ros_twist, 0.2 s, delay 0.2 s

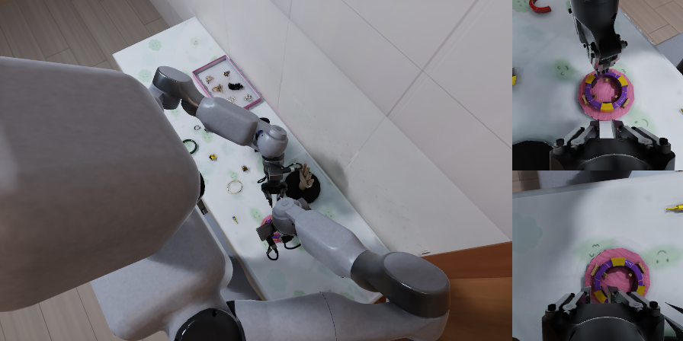R 278 -80 49, 0 0 -100, 11 99 0, 22. L 317 12 68, -23 -44 -87, -87 49 -2, 16. Camera 107 -174 1105, 21 31 -93, 83 -56 0

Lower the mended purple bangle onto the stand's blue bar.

right_twist: {linear: {x: 0.001, y: -0.002, z: -0.022}, angular: {x: 0.00, y: 0.00, z: 0.00}}
right_gripper: {position: 0.022}
left_twist: {linear: {x: 0.000, y: 0.000, z: 0.000}, angular: {x: 0.00, y: 0.00, z: 0.00}}
left_gripper: {position: 0.016}
